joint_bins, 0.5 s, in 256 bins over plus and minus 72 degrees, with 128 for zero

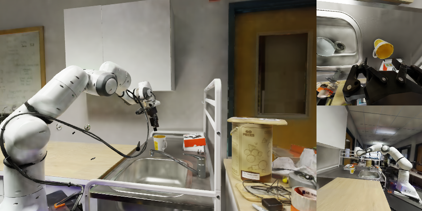R joints 3 42 17 -69 -25 120 80, 785 163 177, 25 -12 -96, 80 58 13, 87. Camera -100 -726 403, 71 70 -5, 70 -71 -1

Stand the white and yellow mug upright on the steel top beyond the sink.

done
